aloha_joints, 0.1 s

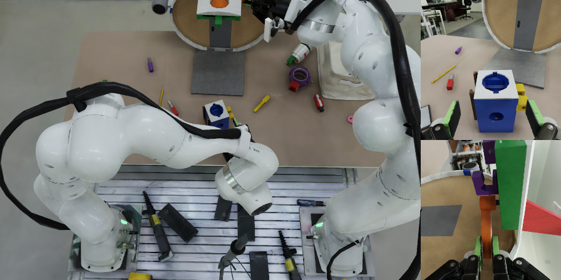R joints 12 6 7 -113 112 136 149, 659 -70 305, 49 87 -12, 11 8 99, 13. L joints -38 17 -46 -130 79 83 -146, 306 6 107, 91 34 -23, 35 -94 0, 87. Camera -245 18 1165, 42 2 -91, 2 -100 -1
[-0.658, 0.303, -0.806, -2.277, 1.372, 1.448, -2.556, 1.00, 0.207, 0.104, 0.121, -1.976, 1.948, 2.370, 2.593, 0.15]

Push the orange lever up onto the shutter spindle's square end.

[-0.658, 0.303, -0.806, -2.277, 1.372, 1.448, -2.556, 1.00, 0.207, 0.092, 0.122, -1.971, 1.935, 2.372, 2.618, 0.00]
